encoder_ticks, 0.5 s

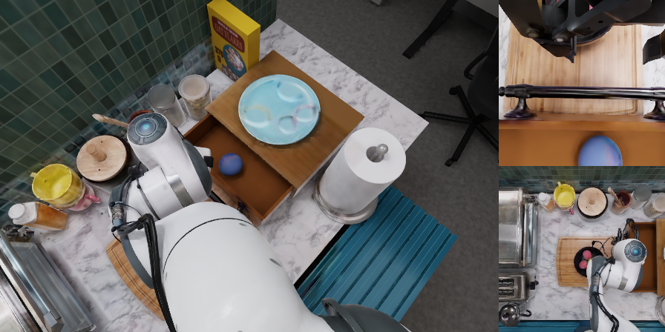R joints -4 6 -9 -131 1 136 77, 508 -108 133, -1 2 -100, 100 1 -1, 85. Camera 226 -72 943, 25 -25 -93, -72 -69 0
2000,2115,1950,552,2063,3595,2924,85

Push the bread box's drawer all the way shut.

1950,2212,1932,563,2082,3691,2847,85
